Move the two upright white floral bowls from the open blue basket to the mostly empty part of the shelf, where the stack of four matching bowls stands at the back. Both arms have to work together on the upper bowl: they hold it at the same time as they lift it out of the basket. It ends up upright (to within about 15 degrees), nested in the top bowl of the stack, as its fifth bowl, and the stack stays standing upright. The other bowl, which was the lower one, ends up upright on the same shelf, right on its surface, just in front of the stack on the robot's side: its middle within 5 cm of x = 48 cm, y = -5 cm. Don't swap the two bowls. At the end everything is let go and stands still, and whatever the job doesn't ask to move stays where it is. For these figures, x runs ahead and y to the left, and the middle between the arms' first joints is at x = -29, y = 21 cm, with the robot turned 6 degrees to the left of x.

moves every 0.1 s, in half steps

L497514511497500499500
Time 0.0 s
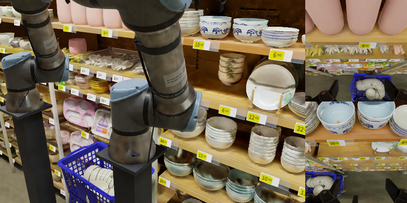C522 R551520507526589538581501441087 L405519614529587539582499442088

L493558538491500501500
L488624571481500500500
L481708599469500503500
L485686585472500501500
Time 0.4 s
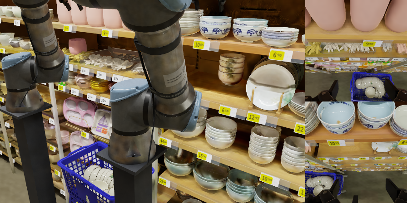C522 R551520507526589538581501441087 L403531621529590534582495442088

L486752584464500503500
L491696557473500503500
L495764545464500503500
L498706527472500504500
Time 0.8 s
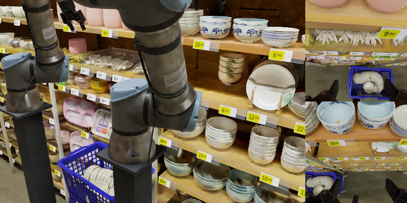C522 R551520507526589538581501441087 L402558630528593522582489443088

L500774504463500504500
L501714494470500505500
L504772462461500505500
L506708461470502505500
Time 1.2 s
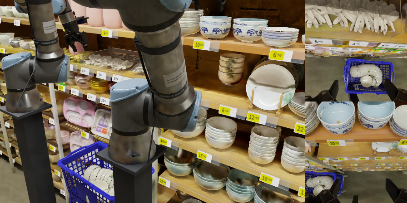C522 R551520507526589538581501441087 L402587630526596508582482445088

L509750424464502506500
L510766388459502507500
L509714400466502507500
L508710377466502507500
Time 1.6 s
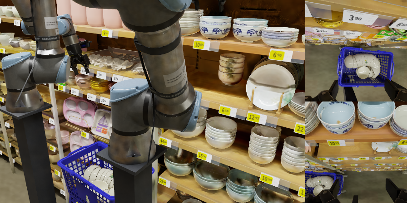C522 R551520507526589538581501441087 L403616620524597494582476448088

L507678375469502507500
L505642391475502506500
L503598418482502504500
L502558447489502502500
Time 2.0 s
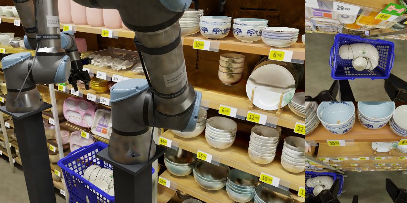C522 R551520507526589538581501441087 L404634607522596483582473450088

L501530471494502501500
L500514486
L500508493
L500504496
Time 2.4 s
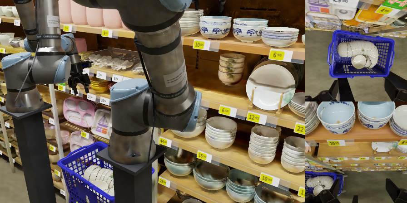C522 R551520507526589538581501441087 L404636605521596481582472450088

hold
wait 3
L500504504
L501514509
L503534517499500503500
